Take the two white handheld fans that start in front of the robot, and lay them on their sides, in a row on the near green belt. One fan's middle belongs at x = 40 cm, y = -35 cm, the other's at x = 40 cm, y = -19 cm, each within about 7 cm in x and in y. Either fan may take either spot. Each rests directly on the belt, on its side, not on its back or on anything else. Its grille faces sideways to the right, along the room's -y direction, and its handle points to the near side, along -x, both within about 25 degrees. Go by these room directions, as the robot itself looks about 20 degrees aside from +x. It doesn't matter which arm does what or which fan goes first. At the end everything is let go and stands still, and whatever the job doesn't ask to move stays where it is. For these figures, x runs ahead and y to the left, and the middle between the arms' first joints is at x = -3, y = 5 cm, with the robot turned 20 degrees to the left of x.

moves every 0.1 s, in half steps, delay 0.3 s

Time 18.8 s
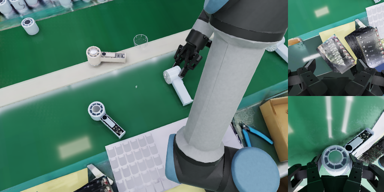C565 R533684359451559436532443424053 L423616244502600500600498501085

R500498500501500499516
R500496500501500499516
R501496499501500499516
R501496499500500500516
R500484506500500500512
R498472515
R477436519503498494500
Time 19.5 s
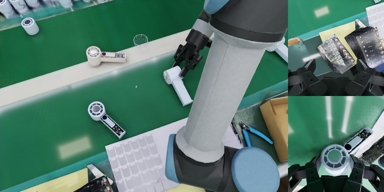C565 R533684359451559436531443424068 L423616244502600500600498501085

R455402520506498492500
R419390496516496477500
R392386472527494464500
R373404449537494449500
R364422430545492439500
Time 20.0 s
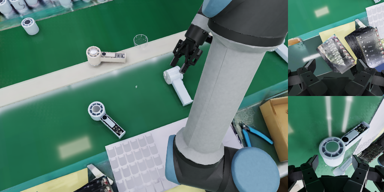C565 R530676361452561436530443423068 L423616244502600500600498501085

R361442421549492432509
R363458417552492430509
R367470416554492428513
R369478417555490427512
R370486419556490426507
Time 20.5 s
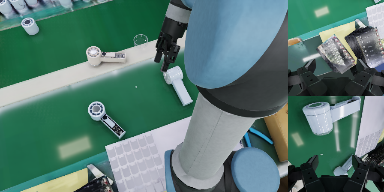C565 R511663352477583449518453414069 L423616244502600500600498501085

R371492420556490426507
R368498420556490426500
R367502422558490427500
R360508420556490428500
R356514418556490428500
